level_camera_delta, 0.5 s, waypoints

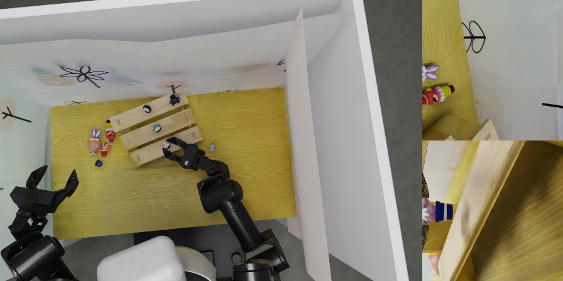R -176 1251 135, -75 53 38, -40 8 -91, 27. L -509 1114 50, 12 58 81, 99 -2 -14, 92. Camera 1349, -1 99 12, 100 1 0

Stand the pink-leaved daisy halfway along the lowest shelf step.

R494513499503509520473
